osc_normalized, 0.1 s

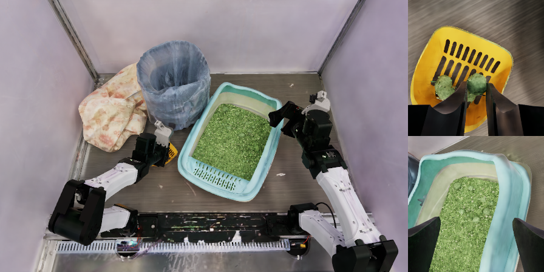R 320 -250 249, 93 9 -36, -9 -89 -44, 87. L 282 190 39, 65 -33 -69, -45 -89 0, 20. Camera -154 28 978, 49 0 -87, -1 -100 0

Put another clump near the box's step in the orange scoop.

[0.000, 0.000, 0.000, 0.000, 0.000, 0.000, -1.00, -0.002, 0.000, -0.001, 0.000, 0.000, 0.000, 0.69]
